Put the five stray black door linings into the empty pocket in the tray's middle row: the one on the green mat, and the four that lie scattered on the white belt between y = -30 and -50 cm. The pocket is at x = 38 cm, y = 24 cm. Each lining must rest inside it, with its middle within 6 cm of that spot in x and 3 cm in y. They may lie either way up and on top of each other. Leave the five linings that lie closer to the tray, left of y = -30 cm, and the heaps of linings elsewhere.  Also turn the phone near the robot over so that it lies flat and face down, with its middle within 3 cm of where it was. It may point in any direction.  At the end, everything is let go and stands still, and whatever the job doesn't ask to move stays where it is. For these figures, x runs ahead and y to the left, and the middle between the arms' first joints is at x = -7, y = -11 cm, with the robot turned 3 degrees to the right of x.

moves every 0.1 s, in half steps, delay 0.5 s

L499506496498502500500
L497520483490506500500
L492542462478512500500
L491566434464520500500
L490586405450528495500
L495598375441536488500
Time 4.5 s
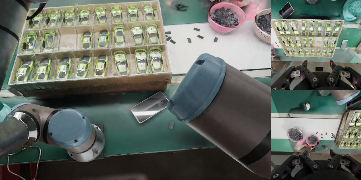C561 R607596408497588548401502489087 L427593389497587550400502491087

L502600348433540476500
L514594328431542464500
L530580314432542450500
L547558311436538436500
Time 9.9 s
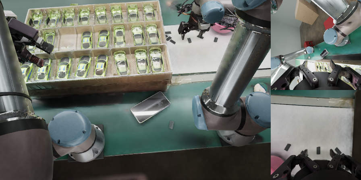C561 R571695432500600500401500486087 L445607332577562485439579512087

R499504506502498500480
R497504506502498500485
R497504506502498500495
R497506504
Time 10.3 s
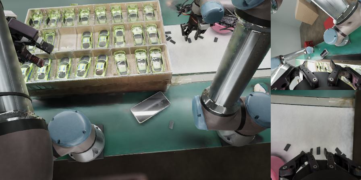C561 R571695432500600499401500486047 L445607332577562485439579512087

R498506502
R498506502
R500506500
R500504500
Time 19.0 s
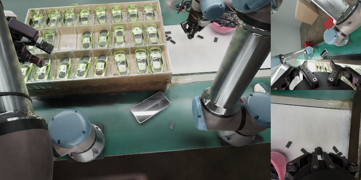C561 R569689433500600500402500481015 L445607332577562485439579512087

R473430493500480500490
R483458495500488500490
R492478499500494500490
R496490499
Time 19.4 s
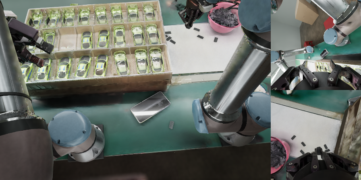C561 R562670432500600500407500464015 L445607332577562485439579512087

R498494500
hold
hold
R491498505500498500490
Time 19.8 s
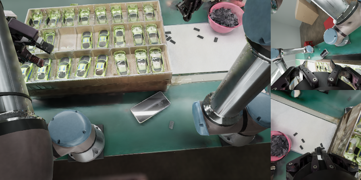C561 R558660431500600500410500455015 L445607332577562485439579512087

R471494515500490500490
R436486531500480500490
R390480550500466500490
R339472563500454500490
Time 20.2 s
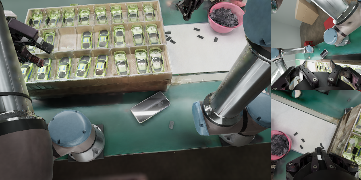C561 R558659431500600500411500455015 L445607332577562485439579512087

R287468569500440500490
R236468562500430500490
R283476544500444500490
R250482528500438500490
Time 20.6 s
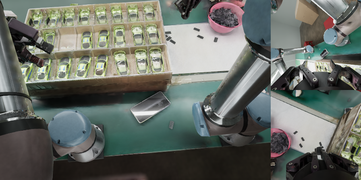C561 R554658433500600500413500451015 L445607332577562485439579512087

R219488506500432500490
R271494499500446500490
R232498476500438498490
R207506447498432498490
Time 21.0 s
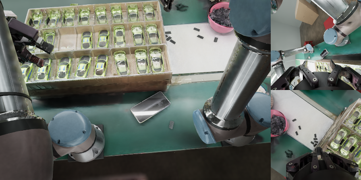C561 R531654441500600500426500433015 L445607332577562485439579512087

R263508449498444498490
R238516420498438500490
R308514434500456500490
R285520408500450500490
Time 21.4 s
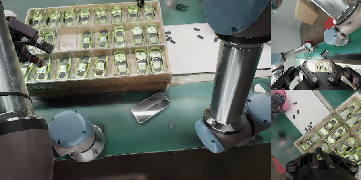C561 R501652443499600500445500416015 L445607332577562485439579512087

R271526383500446500490
R316524401500456500490
R311528384500454500490
R328530379500456500490
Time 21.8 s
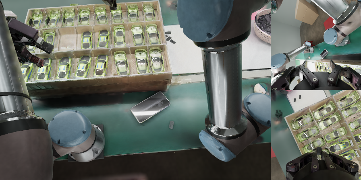C561 R470652437500600500468500405015 L445607332577562485439579512087

R344530382500460500490
R375526401500466500490
R417520431498478500490
R450514459498486498490
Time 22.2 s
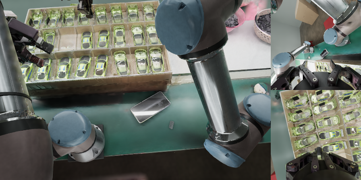C561 R445654426500600500488500401015 L445607332577562485439579512087

R475510477498494498490
R488508490
R495506495
R498506498
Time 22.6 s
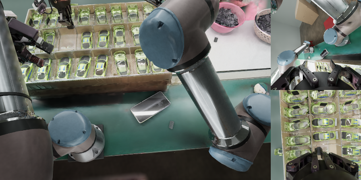C561 R426656412500600500505500400015 L445607332577562485439579512087

R500506500
R502504500
hold
hold
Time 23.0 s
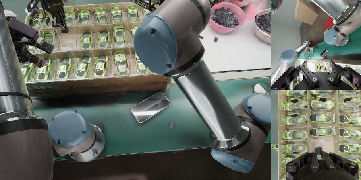C561 R422657408500600500509500400015 L445607332577562485439579512087

hold
hold
R500528502
R500578502
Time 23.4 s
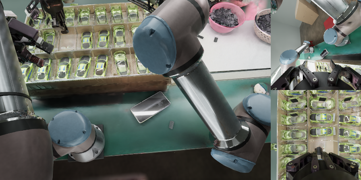C561 R422658408501600500509500400015 L445607332577562485439579512087

R500604502
R500592500
R500570500
R500542500
R500522500
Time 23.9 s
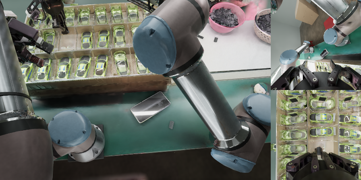C561 R422659408501600499509499400015 L445607332577562485439579512087

R500512500
R500506500
hold
hold
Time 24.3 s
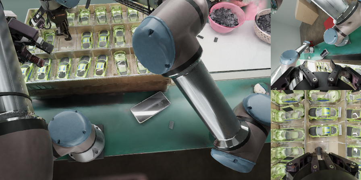C561 R422669408500600500509500400015 L445607332577562485439579512087

hold
hold
hold
hold
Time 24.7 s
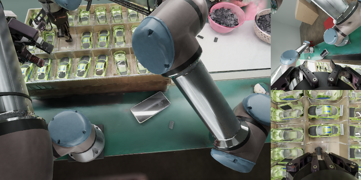C561 R422671408500600500509500400015 L445607332577562485439579512087

R500498500500500500516
R500498500500500500516
R500496500500500500516
R498494500500500500516
R498472500500500500513
R500452500
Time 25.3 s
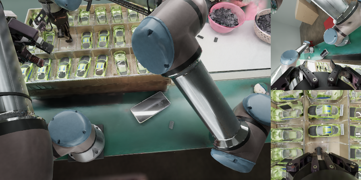C561 R422672408501600500509500400015 L445607332577562485439579512087

R508412501
R516378503502502502500
R548366514502508502500
R581368522502514502500
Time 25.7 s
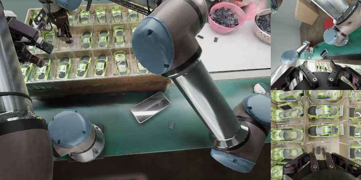C561 R422671408501600500509499400031 L445607332577562485439579512087

R610376531500520500500
R630386535500524500500
R642392537500526500500
R611418527500520500500
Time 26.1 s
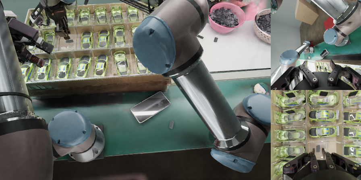C561 R423663408501600499509499400031 L445607332577562485439579512087

R613420528500522500500
R617418530500522500500
R626412534500524500500
R638404536500526500500
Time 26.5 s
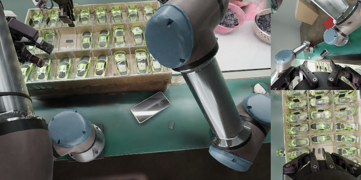C561 R434648412500600500502500400031 L445607332577562485439579512087

R644400537500526500500
R648398538500528500500
R613422528500520500500
R613422530500522500500
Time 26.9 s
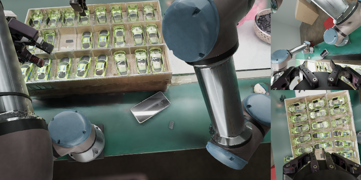C561 R448637416500600500492500400031 L445607332577562485439579512087

R611422529500520500500
R619418531500522500500
R605426526500520500500
R590438522500516500500
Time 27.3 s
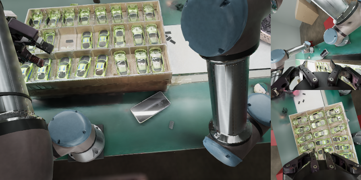C561 R465626421500600500482500402031 L445607332577562485439579512087

R560458515500512500500
R537474508500506500500
R520486503
R510492502
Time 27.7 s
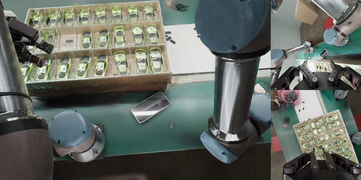C561 R478616425500600500473500404031 L445607332577562485439579512087

R504494501
R502496500
hold
hold
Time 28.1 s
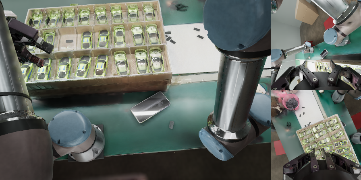C561 R487611427500600500468500405031 L445607332577562485439579512087

hold
R507510509
R526536535
R559574571
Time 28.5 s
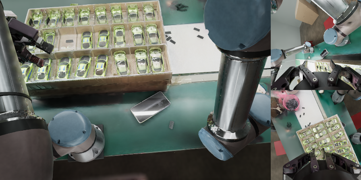C561 R487610427500600500468500405031 L445607332577562485439579512087

R603622611
R652670644
R632646618
R671678627
R631636588
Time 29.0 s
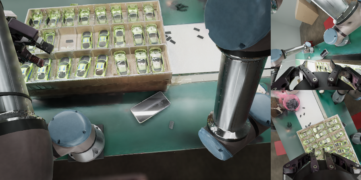C561 R489611428500600500468500405031 L445607332577562485439579512087

R677670593
R637632566
R687668569
R646632548
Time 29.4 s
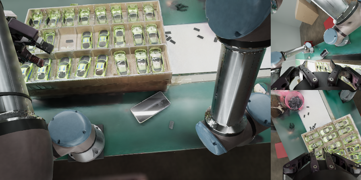C561 R503626443500600500468500405031 L445607332577562485439579512087

R692666541
R725688525
R688656514
R708668495
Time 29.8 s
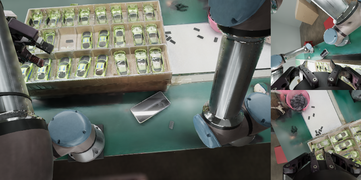C561 R521644454500600500468500405031 L445607332577562485439579512087

R705664475
R661630473
R655624462
R633606456
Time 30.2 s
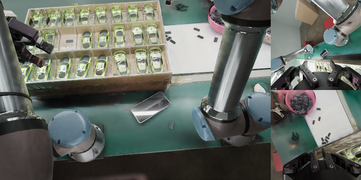C561 R543663460500600500468500405031 L445607332577562485439579512087

R606586460
R575562468
R544540479
R522524488
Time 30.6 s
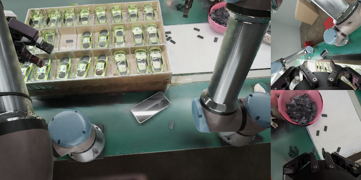C561 R566681459500600500468500405031 L445607332577562485439579512087

R511514494
R505510495
R503506496
R500506498
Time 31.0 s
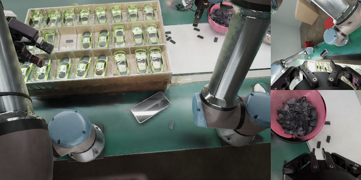C561 R580691455500600500468500405031 L445607332577562485439579512087

hold
hold
hold
hold
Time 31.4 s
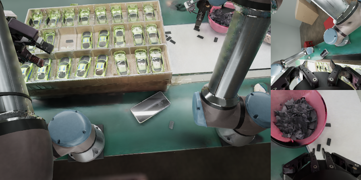C561 R582693454500600500468500405031 L445607332577562485439579512087

hold
hold
R500506500
R500522498500502500500
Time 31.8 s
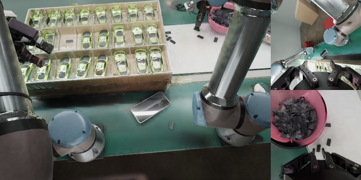C561 R582693453500600500468500405031 L445607332577562485439579512087

R500532498
R500530498
R500522498
R500514498
R500506498
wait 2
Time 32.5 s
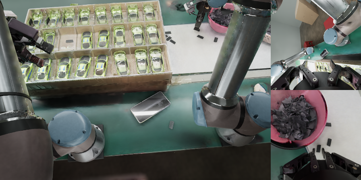C561 R582695453500600500467500405031 L445607332577562485439579512087

hold
hold
R500502500
R500506500
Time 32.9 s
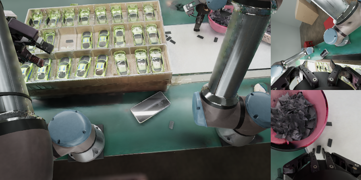C561 R582697453500600500467500406031 L445607332577562485439579512087

R500506500
R500504500
R500502500500500500490
R500502502500500500490
R500500502500500500483
R500500500500500500483
R500500502500500500481
R500498502502500500486
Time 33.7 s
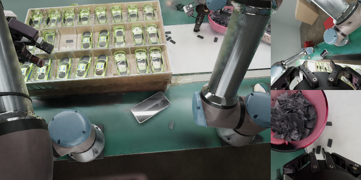C561 R582698453500600500467500406031 L445607332577562485439579512087

R500498500500500500490
R500498500500500500492
R500496500500500500492
R500494500500500500492
